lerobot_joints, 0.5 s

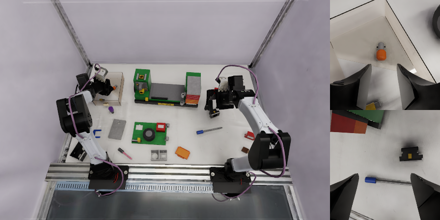R joints 4 82 64 -41 -17 -2, 321 -233 138, 47 33 -82, 25 -94 -24, 89. L joints 18 112 66 9 39 24, 492 370 76, 79 -40 -47, -44 -90 1, 43. Camera -173 12 956, 50 1 -87, 2 -100 -1
{"right_j1.pos": 4.3, "right_j2.pos": 82.0, "right_j3.pos": 63.6, "right_j4.pos": -40.8, "right_j5.pos": -17.1, "right_j6.pos": -2.1, "right_grip.pos": 100, "left_j1.pos": 18.1, "left_j2.pos": 112.2, "left_j3.pos": 66.4, "left_j4.pos": 9.1, "left_j5.pos": 38.9, "left_j6.pos": 24.2, "left_grip.pos": 49}

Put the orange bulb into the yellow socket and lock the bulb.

{"right_j1.pos": 4.3, "right_j2.pos": 82.0, "right_j3.pos": 63.6, "right_j4.pos": -40.8, "right_j5.pos": -17.1, "right_j6.pos": -2.1, "right_grip.pos": 100, "left_j1.pos": 18.0, "left_j2.pos": 114.6, "left_j3.pos": 66.5, "left_j4.pos": 11.8, "left_j5.pos": 37.5, "left_j6.pos": 23.6, "left_grip.pos": 49}
